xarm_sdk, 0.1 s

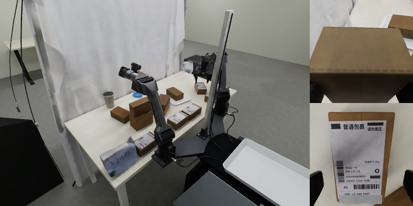R 310 -527 97, -2 0 -100, -68 -73 1, 99. L 494 66 261, 33 -75 -58, -94 -25 -22, 78. Camera -414 759 815, 60 -57 -56, -69 -73 0
right.set_servo_cartesian([309.8, -527.4, 97.4, 179.3, 0.6, -42.7])
right.set_gripper_position(844)
left.set_servo_cartesian([494.1, 66.3, 261.3, -159.0, -51.9, -92.2])
left.set_gripper_position(668)

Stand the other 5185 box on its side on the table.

right.set_servo_cartesian([311.4, -527.3, 97.5, 179.2, 0.0, -42.2])
right.set_gripper_position(850)
left.set_servo_cartesian([498.7, 17.5, 203.6, -171.2, -60.1, -83.6])
left.set_gripper_position(581)
